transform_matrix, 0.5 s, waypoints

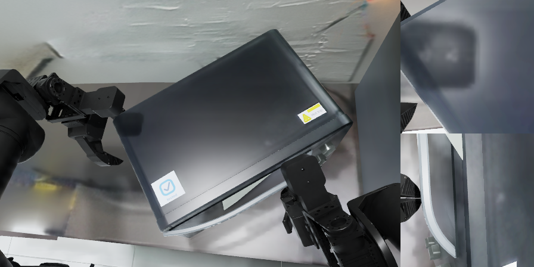R 268 143 207, 44 27 -85, 50 -87 -2, 0. L 368 514 197, -12 -31 -94, -99 4 12, 87. Camera 153 196 883, 33 19 -92, 8 -98 -18
right matrix: 0.745 0.497 0.445 0.268 0.416 -0.868 0.273 0.143 0.522 -0.019 -0.853 0.207; gripper: 0.000
left matrix: -0.001 -0.992 -0.122 0.368 -0.949 0.040 -0.314 0.514 0.316 0.116 -0.942 0.197; gripper: 0.087

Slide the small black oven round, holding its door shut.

right matrix: 0.712 0.499 0.494 0.288 0.417 -0.867 0.274 0.145 0.565 0.011 -0.825 0.223
left matrix: 0.033 -0.984 -0.176 0.337 -0.937 0.031 -0.348 0.509 0.348 0.176 -0.921 0.190; gripper: 0.083
